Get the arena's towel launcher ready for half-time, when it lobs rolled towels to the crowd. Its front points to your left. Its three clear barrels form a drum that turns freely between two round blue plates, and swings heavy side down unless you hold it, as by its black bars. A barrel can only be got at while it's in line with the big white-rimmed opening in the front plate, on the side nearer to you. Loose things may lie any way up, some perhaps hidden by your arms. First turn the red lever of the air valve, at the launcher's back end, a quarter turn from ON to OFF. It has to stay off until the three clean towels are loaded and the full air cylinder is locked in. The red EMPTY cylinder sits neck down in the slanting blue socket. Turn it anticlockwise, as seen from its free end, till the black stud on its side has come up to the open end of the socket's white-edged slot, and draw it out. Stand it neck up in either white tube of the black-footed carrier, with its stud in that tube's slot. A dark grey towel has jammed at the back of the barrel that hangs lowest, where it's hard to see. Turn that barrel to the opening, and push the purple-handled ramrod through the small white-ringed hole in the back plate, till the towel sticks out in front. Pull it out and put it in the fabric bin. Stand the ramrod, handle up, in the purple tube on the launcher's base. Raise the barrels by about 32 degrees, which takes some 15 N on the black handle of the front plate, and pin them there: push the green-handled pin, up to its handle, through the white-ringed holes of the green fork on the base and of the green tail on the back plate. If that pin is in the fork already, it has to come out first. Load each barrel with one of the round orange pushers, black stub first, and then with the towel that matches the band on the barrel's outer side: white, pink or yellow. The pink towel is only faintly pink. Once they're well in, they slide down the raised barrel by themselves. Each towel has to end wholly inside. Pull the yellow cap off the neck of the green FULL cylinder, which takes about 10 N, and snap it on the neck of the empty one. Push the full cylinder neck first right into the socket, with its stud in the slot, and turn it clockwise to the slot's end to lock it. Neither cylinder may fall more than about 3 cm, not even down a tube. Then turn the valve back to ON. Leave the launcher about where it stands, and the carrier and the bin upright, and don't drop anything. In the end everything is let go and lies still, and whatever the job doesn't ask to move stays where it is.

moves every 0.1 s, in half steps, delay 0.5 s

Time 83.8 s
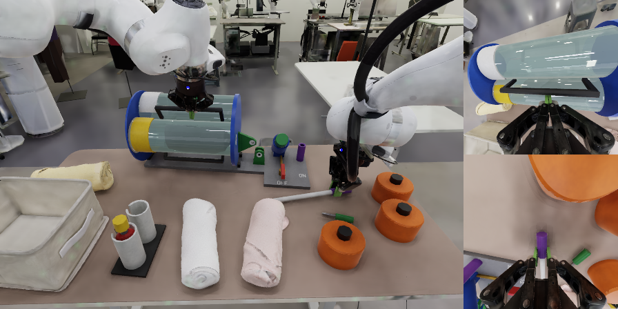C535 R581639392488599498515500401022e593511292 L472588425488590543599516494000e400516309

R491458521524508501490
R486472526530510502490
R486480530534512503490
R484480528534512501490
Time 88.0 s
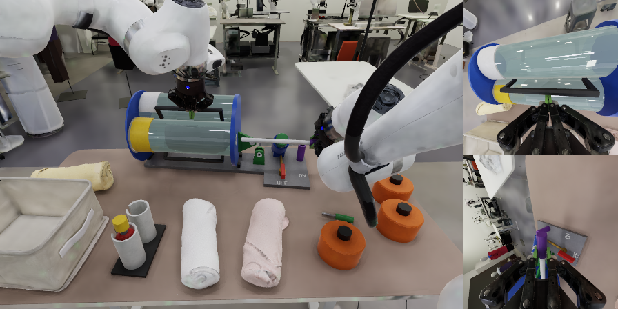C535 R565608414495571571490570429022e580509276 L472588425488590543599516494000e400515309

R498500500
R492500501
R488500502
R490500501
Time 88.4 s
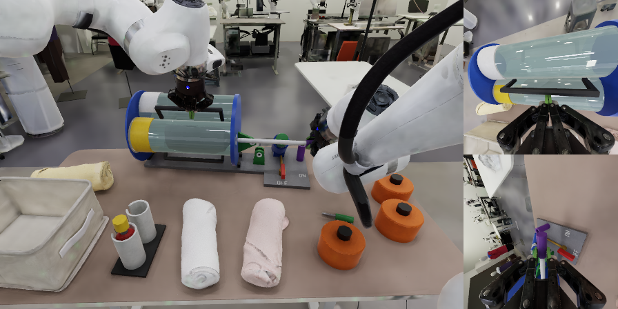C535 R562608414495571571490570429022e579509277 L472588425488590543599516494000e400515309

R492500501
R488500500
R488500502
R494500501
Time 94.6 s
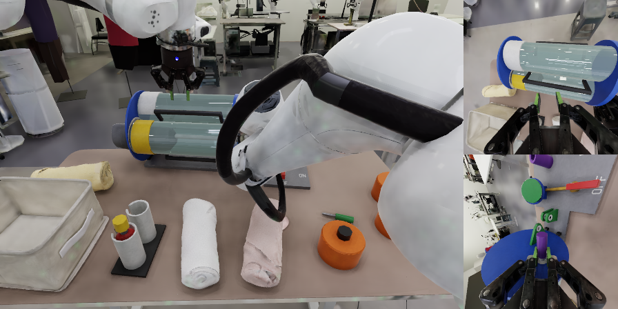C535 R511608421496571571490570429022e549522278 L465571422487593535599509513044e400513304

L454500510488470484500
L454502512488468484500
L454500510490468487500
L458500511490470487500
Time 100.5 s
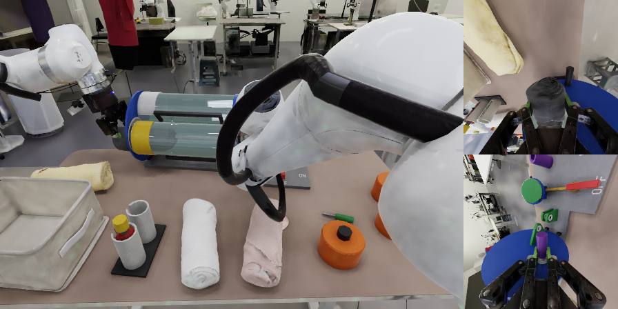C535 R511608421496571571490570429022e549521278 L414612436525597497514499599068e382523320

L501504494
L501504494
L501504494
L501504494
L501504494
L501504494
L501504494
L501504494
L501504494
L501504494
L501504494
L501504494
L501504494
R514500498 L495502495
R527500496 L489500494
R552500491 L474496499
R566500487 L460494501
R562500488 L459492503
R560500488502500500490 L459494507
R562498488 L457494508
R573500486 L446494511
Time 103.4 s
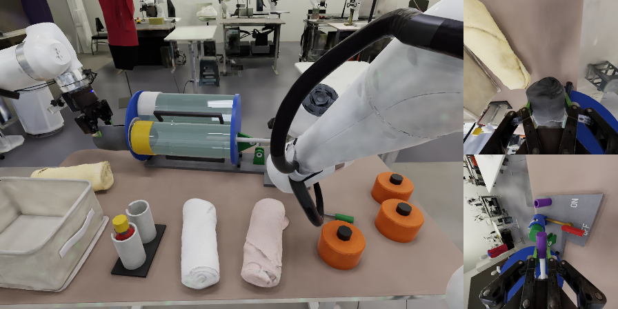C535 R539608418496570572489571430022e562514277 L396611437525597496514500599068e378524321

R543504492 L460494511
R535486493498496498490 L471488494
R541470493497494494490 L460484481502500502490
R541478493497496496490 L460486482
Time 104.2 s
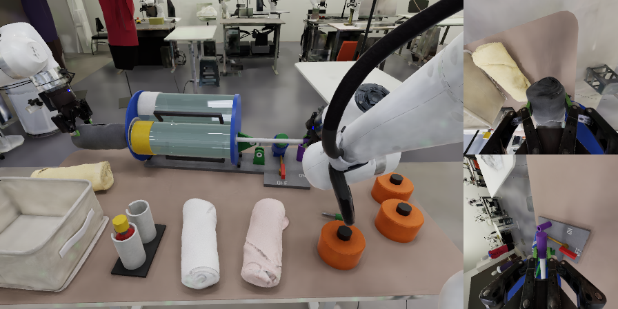C535 R562606415496570571491571430022e577509276 L378610438525597496514500599068e373526323

R500438502488492486490 L490472438504498503490
R501442506489490488490 L494480443
R501434508489490488490 L488478436504498503490
R500460502493494493490 L493480461
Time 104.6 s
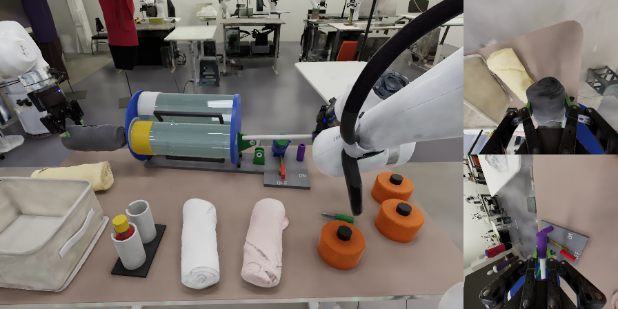C535 R566600415496572570497570428022e581508272 L373608432524597496514501599068e373523318

R500460502493496491490 L495480461
R501452504492492487490 L494480453502500502490
R501428508488492486490 L489472432
R501456504491494493490 L494476455
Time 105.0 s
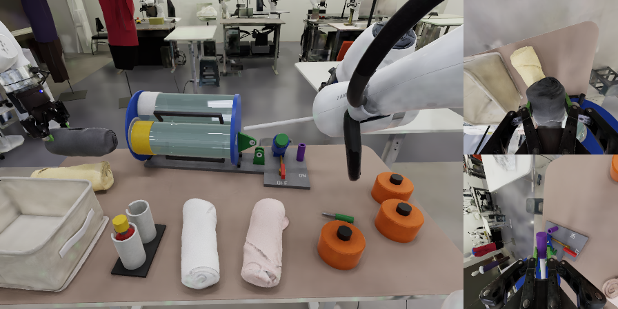C535 R567586416499576564508564424022e581508265 L371603418523597496513501599068e377514306

R503462504493494491490 L495484461502500502490
R503454508492492487490 L490484454
R501428508488492486490 L489470434504498503490
R501456506491496493490 L494474455
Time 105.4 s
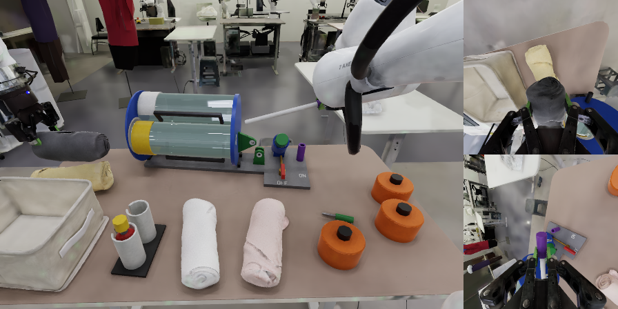C535 R566574418502580561517559421022e581508264 L369600408521598497513500599067e382510296

R501470508495496491490 L495484459
R503466508496492485490 L492484453500500502490
R501446508492492483490 L489470432
R503468504493496489490 L496474455
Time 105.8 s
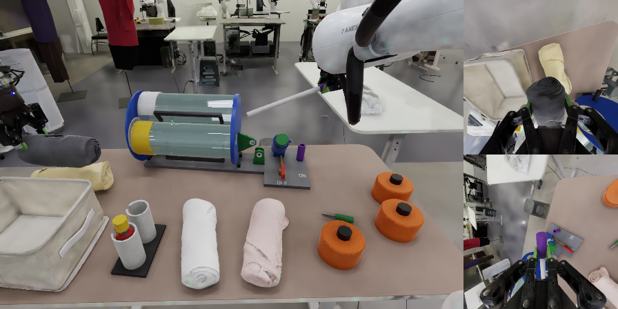C535 R566563419505582557526553420022e582508265 L368596397519598497513500599067e387507286

R501490510500498488490 L495482461504500503490
R503498510504496482490 L490484454
R501492510505494478490 L489472432503498504490
R503494506502498488490 L494478455
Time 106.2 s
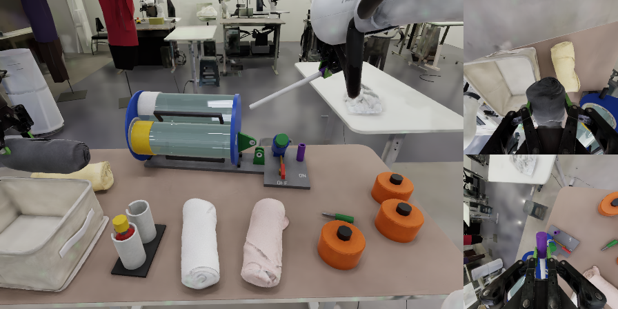C535 R566553420509584554535548419022e582508268 L366592386518598498512500599067e392505276

R505502511504498486490 L493484461
R504506513507496479490 L489484450
R500508512509496477490 L487474432501500504490
R502508514512494473490 L492490438
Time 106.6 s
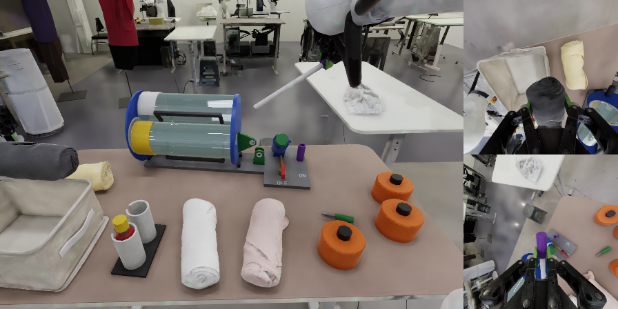C535 R566549422517582555543544421022e583508270 L365588375517599499512499599067e398506266

R506504519512494467490 L493512449
R502508518515494466490 L492526473
R502508518515494466490 L493522493
R504506519514492468490 L497510504
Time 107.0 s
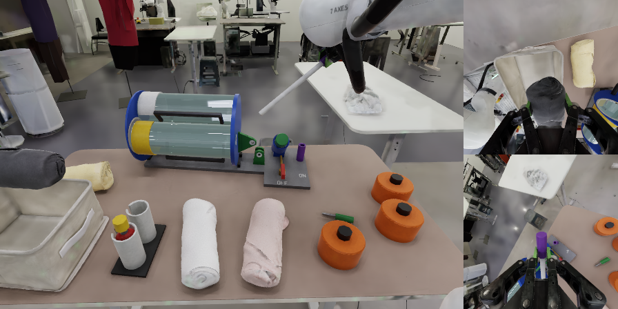C535 R566549424525577558551541424022e582508271 L363585364516599499511499599067e403507257

R502508518512492467490 L497500504
R502504518513492465490 L497492506
R501506520515494466490 L497494504
R501506520514492468490 L497494504
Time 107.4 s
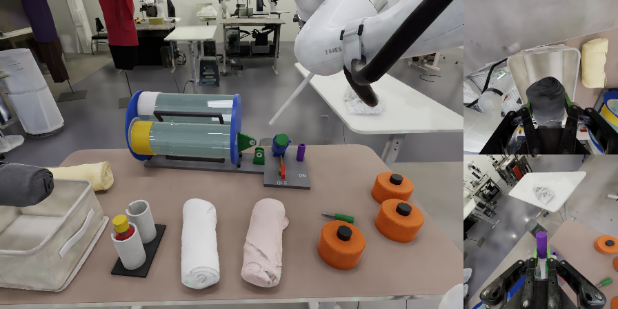C535 R566550427538564567564534431022e580508271 L363588354515599499511499599068e407510249

R501506520514492468490 L498496502
R504504519514492468490
R502506518515494466490
R500518514512494473490
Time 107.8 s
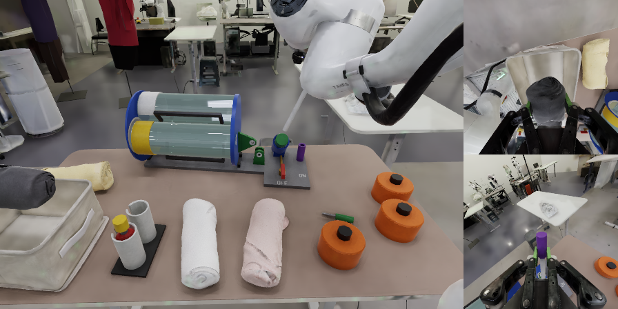C535 R566550431547546575576522438022e579509273 L363589355515599499511499599068e407510249

R498528512511496479490
R501530508506498489490
R501526504
R502520502
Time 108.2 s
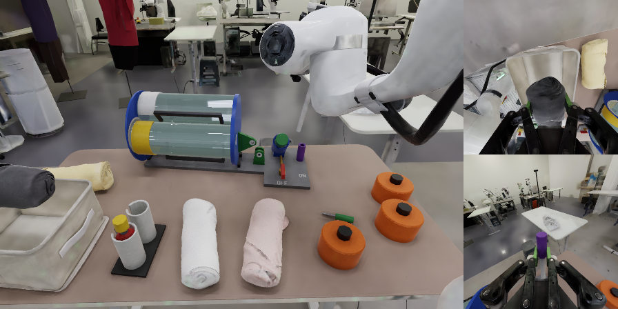C535 R566551435551526582583508445022e579509276 L362588355514599500511499599068e407510249

R502516500
R500516500502500498490
R502512500
R500512500
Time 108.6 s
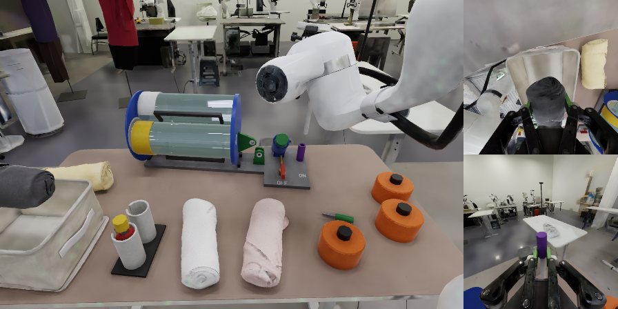C535 R566557437552516584585501447022e582509281 L362588355514599500511499599068e407510249

R500512500
R500512500
R502508500
hold
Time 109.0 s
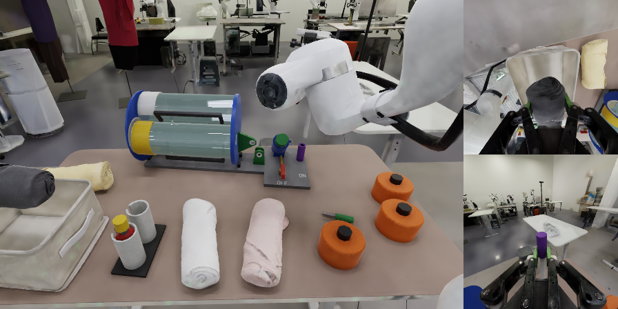C535 R566560437552515584585501448022e583509283 L362588355514599500511499599068e407510249

hold
hold
R500504500
R498508500
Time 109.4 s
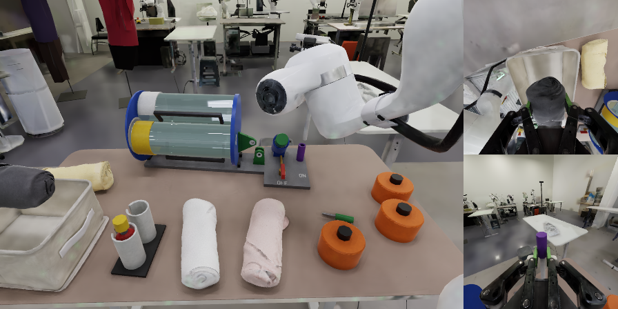C535 R566562437552515584585501448022e584509284 L362588355514599500511499599068e407510249

R498512500498500500490
R496512499498500502490
R496510499
R498508498498500502490
R500504498
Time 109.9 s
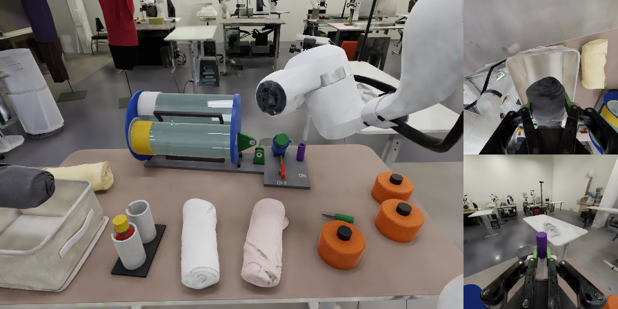C535 R566563437552515584585501448022e584510285 L362588355514599500511499599068e407510249

hold
R502502498
R502506498
R500510500
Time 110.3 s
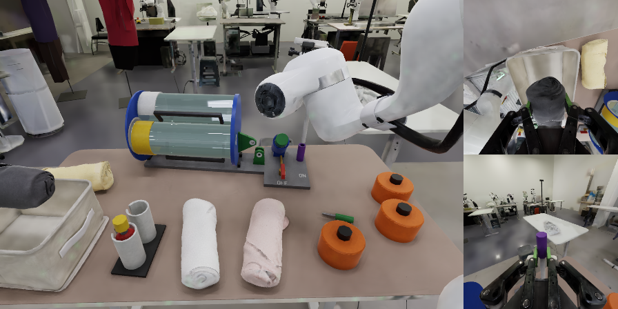C535 R565565437551516584585501448022e585510286 L362588355514599500511499599068e407510249

R500514500
R500510502
R500510502
R498514500
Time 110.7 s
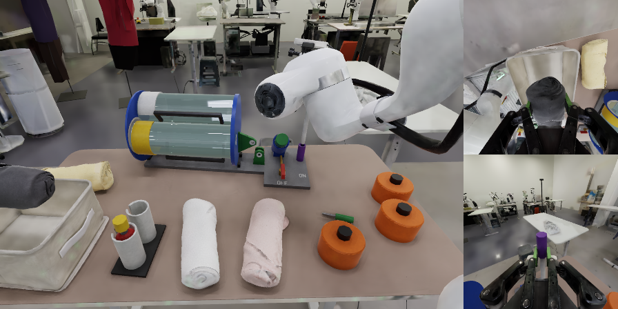C535 R565566437551517584585501448022e585510286 L362588355514599500511499599068e407510249

R498516500
R500518500
R500520500
R500520500
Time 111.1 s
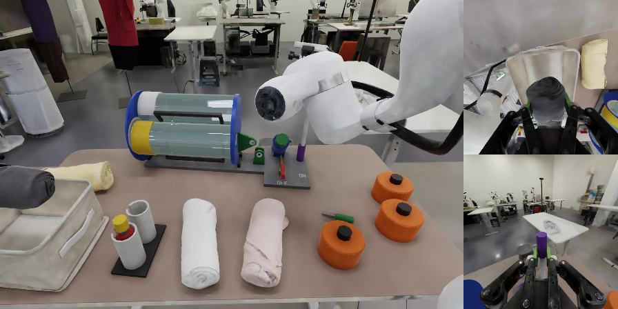C535 R565567437551517584585501448022e586510287 L362588355514599500511499599068e407510249

R498520498
R498520498
R498520498
R498520498
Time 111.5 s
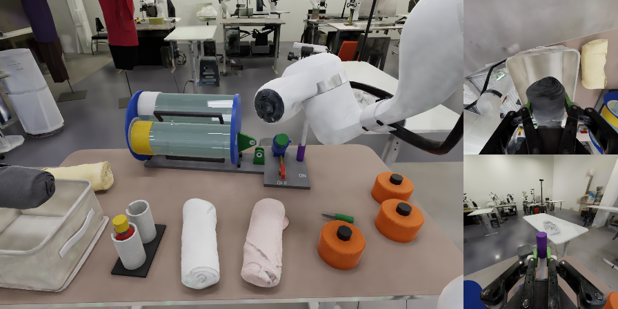C535 R565567437552516584585500448022e586510288 L362588355514599500511499599067e407510249

R498520498
R498520498
R498520498
R498520498
R498520498
R498520498
R498520498
R498520498
R498516498
R498514498
R498504498
R500496500
R499492504
R503486508
R503492508
R501498508500500498490
R499502504
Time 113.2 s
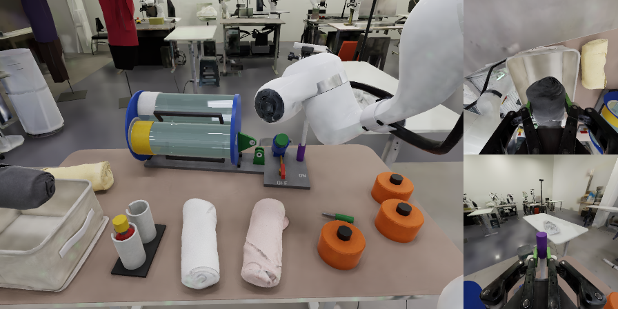C535 R565567437552516584585501448022e586510288 L362588355514599500511499599068e407510249

hold
hold
hold
hold
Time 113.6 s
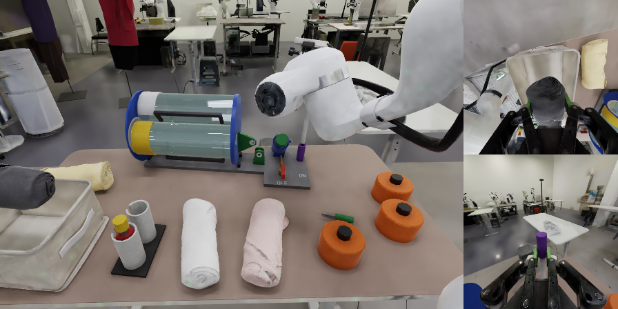C535 R566565438551517584585501448022e586510287 L362588355514599500511499599068e407510249

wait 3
R498502498
R497502496
R497502494
R499502492
R501500494
R501500496
R500504498
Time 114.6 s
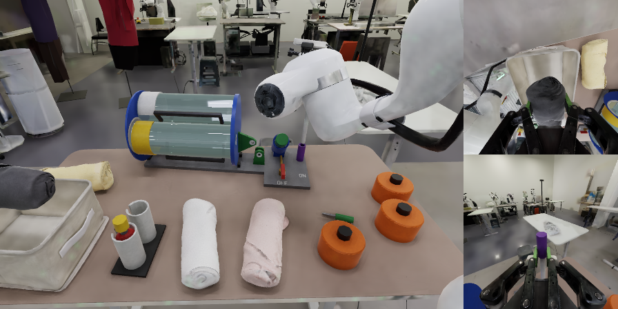C535 R565566438552516584585500448022e587510288 L362588355514599500511499599068e407510249

R500508498
R500512498
R500514498
R500514500
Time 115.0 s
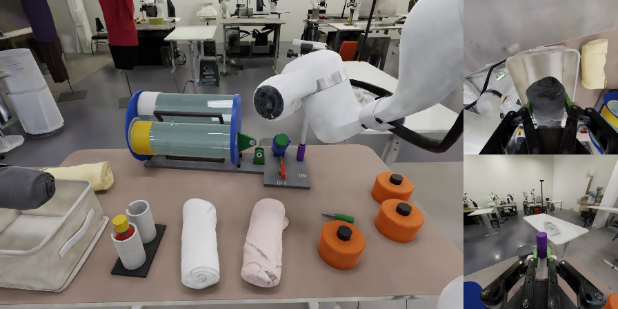C535 R565566438552516584585500448022e586510288 L362588355514599500511499599068e407510249

R500512500
R502514500
R500506498
hold
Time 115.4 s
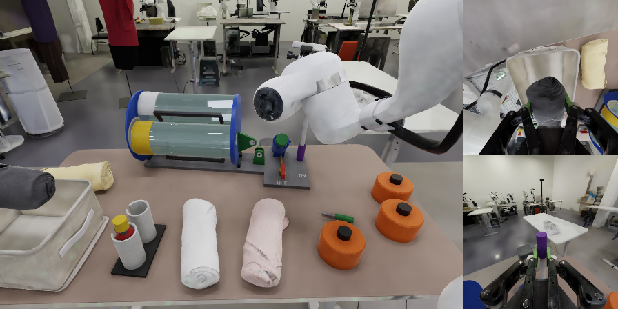C535 R565567437552516584585500448022e587510288 L362588355514599500511499599067e407510249

hold
hold
hold
R502506498 L500512500
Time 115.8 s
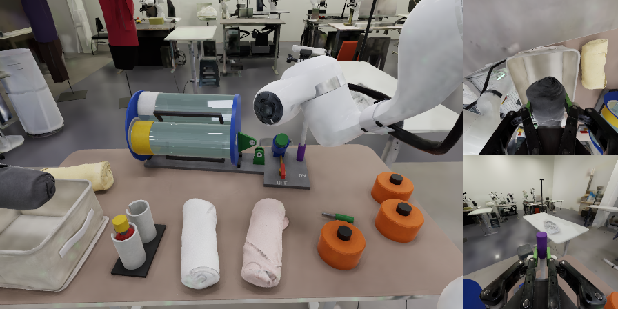C535 R565569438552516584585500448022e588510289 L362588355514599500511499599067e407510249

R502510500 L500524500
R502520500 L500550502
R502526502 L502568502502498500490
R500522502 L502556502
R500518502 L502552502
R500522500 L502556502
R502526500 L502568502
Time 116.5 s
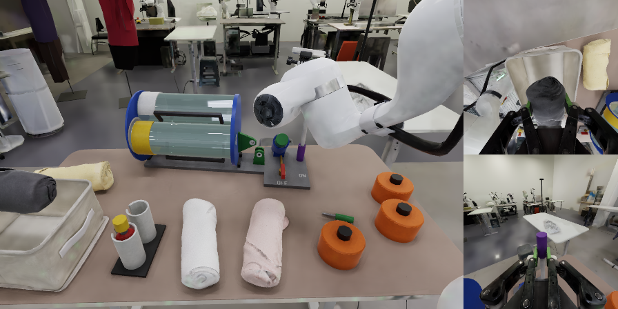C535 R565571437552516584585500448022e588511290 L362592355514599499511499599067e407510249

R502526502 L502570502
R501524504 L502566502
R500520502 L502552502
R500514502 L500544502
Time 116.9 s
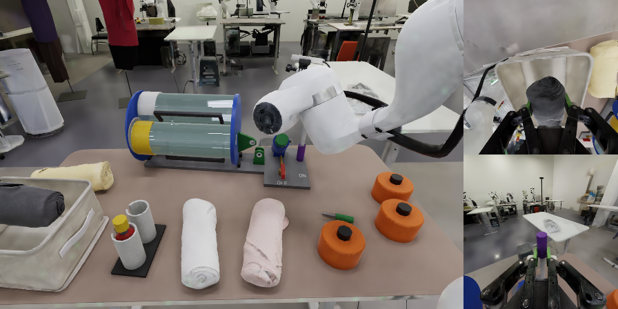C535 R565575437552516584585500448022e590511293 L362604355514599500511499599067e406509251

R500508500 L502540502
R502506500500500500533 L504538501
R502502502500500500533 L502526502
R500500502500500500533 L500506502
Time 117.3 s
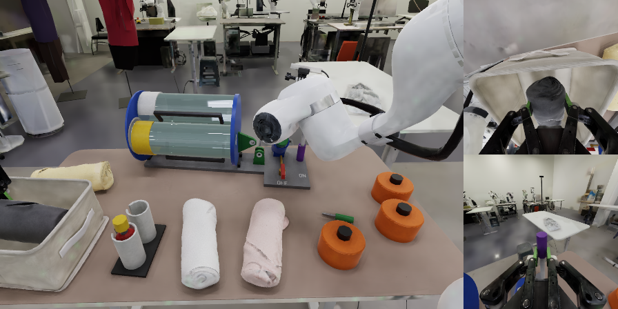C535 R565581437552516584585500448022e592513296 L362618354514599500510499599067e403508255

R500502502500500500524
R493500491500500500514 L502502500500500500519
R489498480500500500505 L502500500500500500519
R477492461 L502500500500500500519
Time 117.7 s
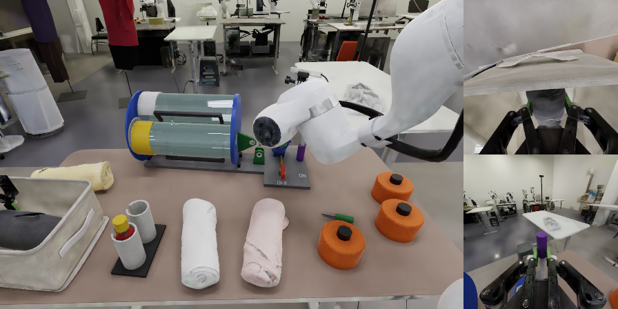C535 R565582437552516584585500448026e592513298 L362626355514599500510499599067e401507259

R473490448 L502500500500500500512
R476492456 L502490500
R486496470 L500478500
R495502489 L500450498
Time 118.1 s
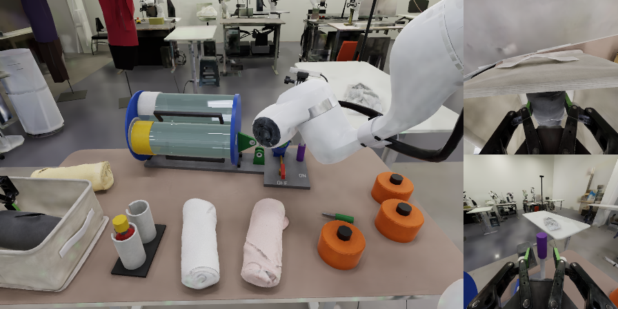C535 R564582437552516584585500448055e592513297 L362626355514599500511499599071e400507259

R499502496 L499432496
L499448496
L499452496
L498448498
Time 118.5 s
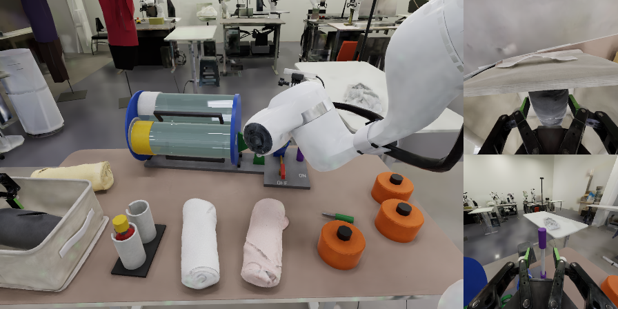C535 R559580428552515584585500448055e586510289 L362625355514599500511499599086e401507259

L499432496
L499444494
L497464496
L496472497
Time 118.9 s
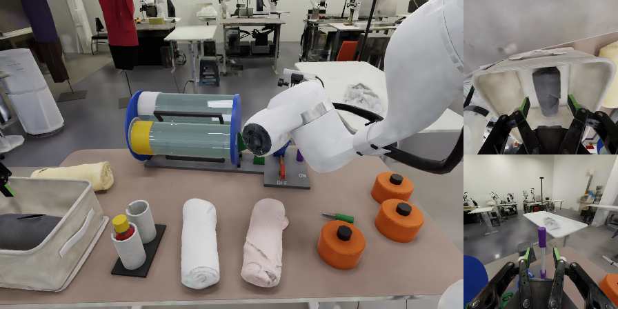C535 R559580427552515584585500448055e585510288 L363614355515599500511498599086e404508253

L499474496
L499478496
L499482496
L497490496
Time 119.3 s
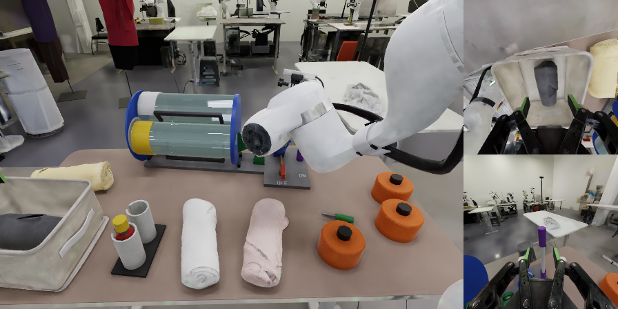C535 R558580427552516584585500448055e585510288 L363602355515599500511498599086e405509250

L499490496
L499488496
L499484496
L497486496
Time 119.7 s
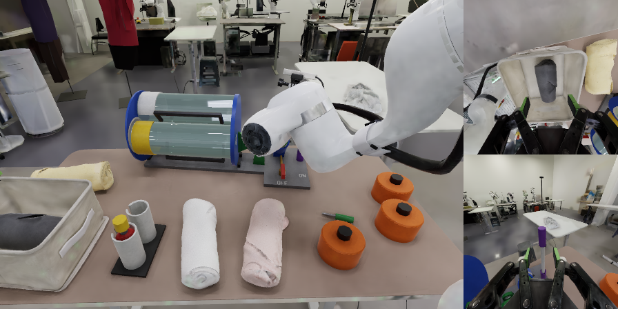C535 R558580427552516584585500448055e585510288 L363597355515599500511498599086e406510249

L497492496
L499498496
hold
hold
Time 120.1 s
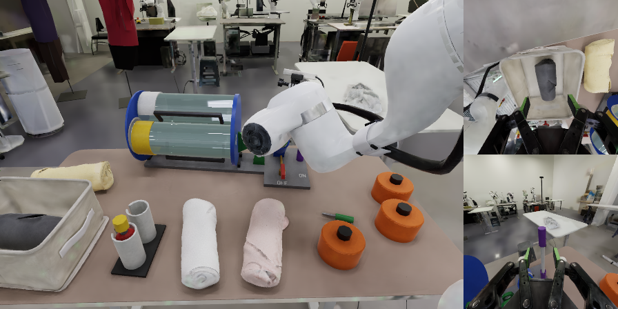C535 R558580427552516584585500448055e585510288 L363595355515599500511498599086e406510249

hold
hold
hold
hold
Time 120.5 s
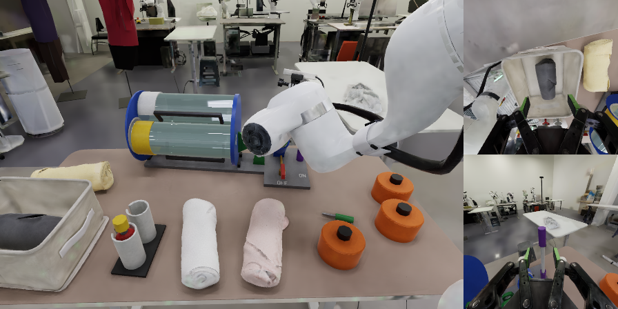C535 R559580427552516584585500448055e585510288 L362593355515599500511498599086e406510249

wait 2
R503504494499502504491 L506498513502500500460
R505508491497504508491 L511496526502500500460
R509514481494508515493 L522492549504502499462
R511518477493510519500 L528492564504504497472
R511516477494510517500 L528492562504504499482
R511518477494510517500 L528492560502502498492
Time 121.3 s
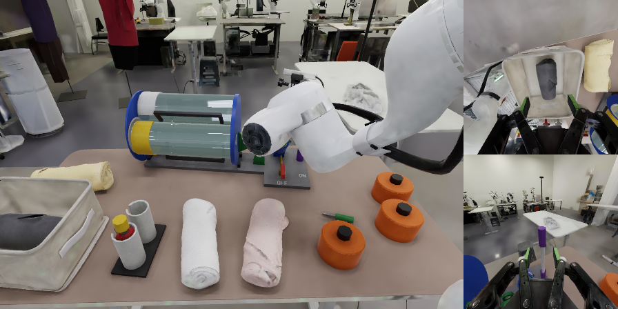C535 R559581427552516584585501447054e585510287 L362593355514599500511499599085e406510249

R511520475493512519500 L530490563504502497500
R512518473493512519500 L531492571504504497500
R509512481496508514500 L520496547
R508512483496506514500 L520498547503502496500
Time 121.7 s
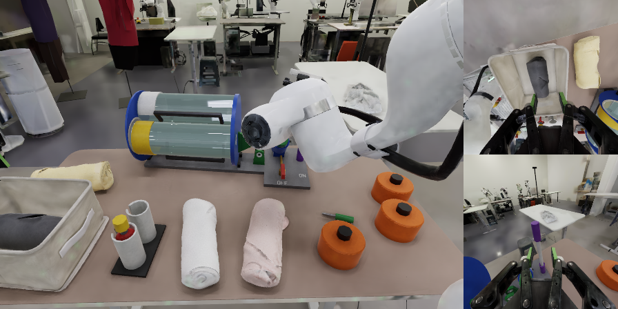C535 R560584423554526580581507442046e583510284 L367592364515599502513496599049e403508253

R511520479494510517500 L525498556505502495500
R512520471491512521500 L533502573507504495500
R507512481494508511500 L520504547
R508512483494506511500 L519510541505500495500
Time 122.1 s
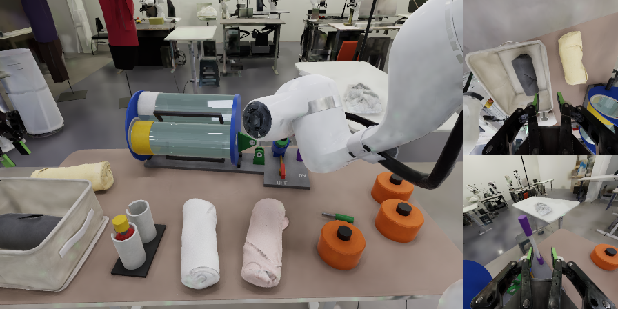C535 R563587418557536574575515435046e580509279 L373590377516599504515493599045e399506261

R509520477494510517500 L525516552507502491500
R512520473493512521500 L533526569510504487500
R507510481496506514500 L518518547505502491500
R507514481494506513500 L517516541507502493500
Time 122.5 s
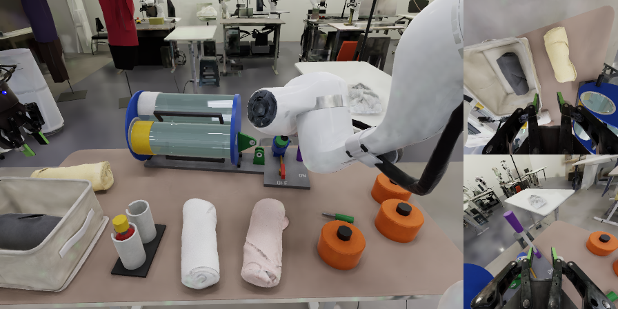C535 R565591414556546568568521430046e578509275 L378590388519598507517490598045e396505268

R511518477494510517500 L526520550509502491500
R512520473491512519500 L531534567510502487500
R507512481494506513500 L518526547505502491500
R507514481494506513500 L518516545507502491500
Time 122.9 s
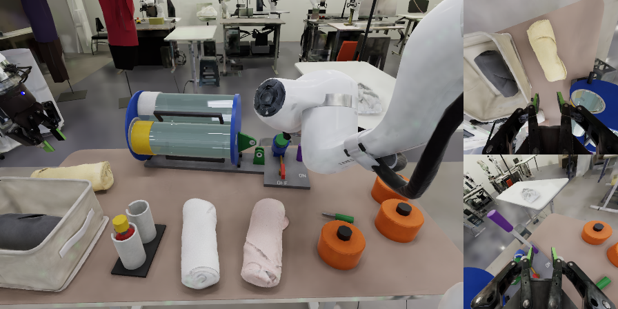C535 R566594409555556563560526424046e577509271 L383594398525596511517485597045e393505276

R509518477494510517500 L526518550510502489500
R512522471491512519500 L532534565510502485500
R509514481494506513500 L518526547505502491500
R507514481494506513500 L518518545507502491500
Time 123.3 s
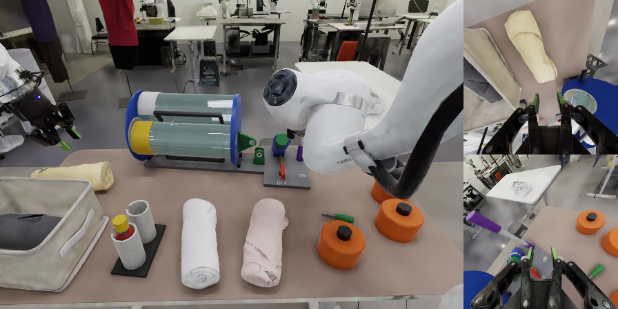C535 R568598405552565556551529419046e577509268 L388599407531594516517478596045e390506283

R507518477494510517500 L525518552510502489500
R510520471491510521500 L532534565510502485500
R507514481494506513500 L518526547505502491500
R507514479494506513500 L518516545507502491500
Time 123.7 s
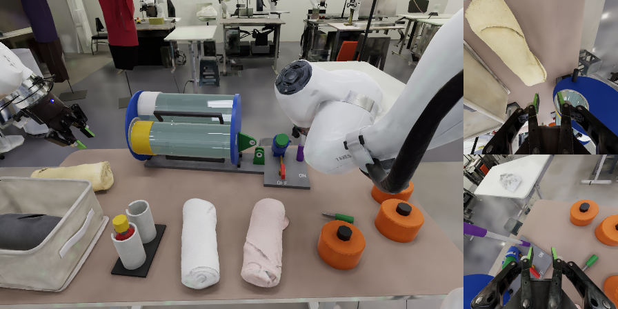C535 R570601401547573550542531415046e578509265 L393604417538590520517472595045e387508292

R507520477494510517500 L523518552510502489500
R512522471491510521500 L531534567510502487500
R507514481494506513500 L518526547507502491500
R505516478494508515500 L518514545507502491500
